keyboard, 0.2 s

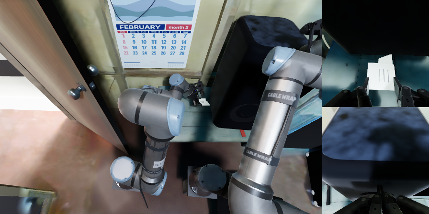R 489 516 482, 2 86 51, 100 0 -3, 0. L 277 1011 599, 60 80 3, 4 0 -100, 49. Camera 1078, 1 88 48, 100 -2 0

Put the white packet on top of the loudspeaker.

R> x1 L> a4 r43 w4 q2 x41
